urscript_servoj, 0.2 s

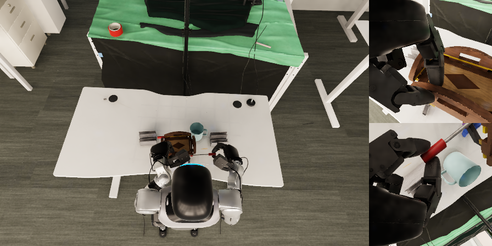R joints 10 -11 -12 -16 -35 0 25, 266 -139 117, 19 66 -72, 97 1 25, 10, tips 4 74 128, 3 93 124, -44 44 62. L joints -6 14 -37 -36 90 63 -47, 251 71 152, 12 -28 -95, -99 -7 -10, 10, tips 18 -73 127, 17 -86 129, -33 -36 59. Camera -133 37 1129, 50 -3 -87, -1 -100 2
servoj([0.1662, -0.1877, -0.2045, -0.2734, -0.6128, -0.0051, 0.4311]) # right
rq_move(228) # right
set_thumb([0.004, 0.074, 0.128]) # right
set_index([0.003, 0.093, 0.124]) # right
set_middle([-0.044, 0.044, 0.062]) # right
servoj([-0.1031, 0.2373, -0.6501, -0.6251, 1.5646, 1.0909, -0.8249]) # left
rq_move(230) # left
set_thumb([0.018, -0.073, 0.127]) # left
set_index([0.017, -0.086, 0.129]) # left
set_middle([-0.033, -0.036, 0.059]) # left

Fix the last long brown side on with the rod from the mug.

servoj([0.1664, -0.1541, -0.1651, -0.2966, -0.6313, 0.0040, 0.4321]) # right
rq_move(255) # right
servoj([-0.1031, 0.2375, -0.6499, -0.6239, 1.5647, 1.0910, -0.8246]) # left
rq_move(255) # left
